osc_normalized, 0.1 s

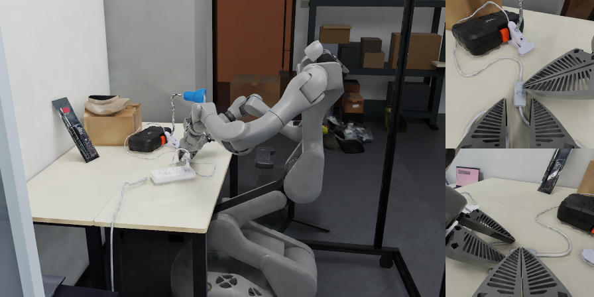R 544 -169 45, 73 38 -58, 46 -89 0, 0. L 550 -132 27, 32 -60 -73, -88 -48 0, 48. Camera 104 1840 803, 13 -93 -34, -99 -14 0

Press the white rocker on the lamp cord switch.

[0.015, 0.008, -0.011, 0.000, 0.000, 0.000, 1.00, 0.002, -0.004, -0.004, 0.000, 0.000, 0.000, 0.22]
